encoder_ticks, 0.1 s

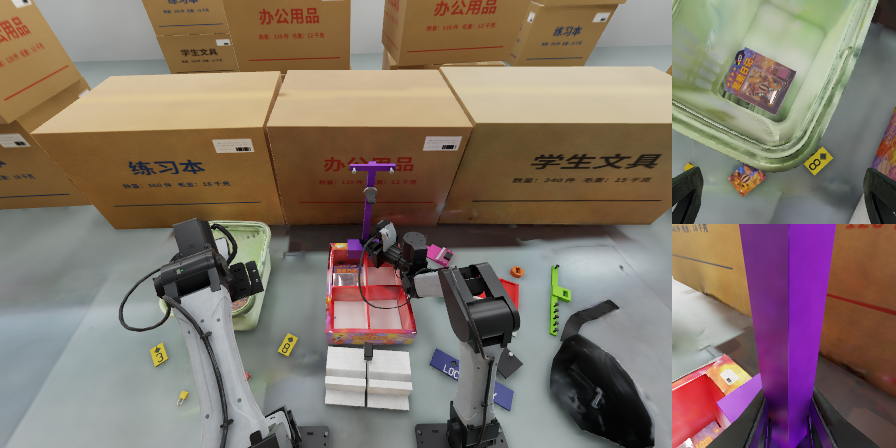R joints 10 117 58 49 -33 -6, 503 -18 131, 71 68 -16, 69 -72 -1, 25. L joints 25 73 88 -78 1 2, 248 310 274, 42 16 -89, 37 -93 1, 98. Camera -71 69 822, 68 1 -73, -1 -100 -2
2162,3383,2702,2603,1668,1984,25,2327,2875,3047,1157,2064,2073,98

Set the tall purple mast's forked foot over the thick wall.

2160,3390,2700,2603,1668,1973,6,2327,2875,3047,1157,2064,2073,98
